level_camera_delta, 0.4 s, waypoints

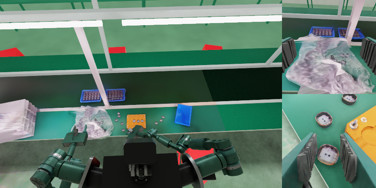R -128 1412 536, -60 70 39, 55 0 84, 28. L -483 1156 478, -3 36 93, 100 -4 5, 80. Camera 1440, 0 82 57, 100 1 0

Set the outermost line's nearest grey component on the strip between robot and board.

R500501501500500500510 L500500500500500500499
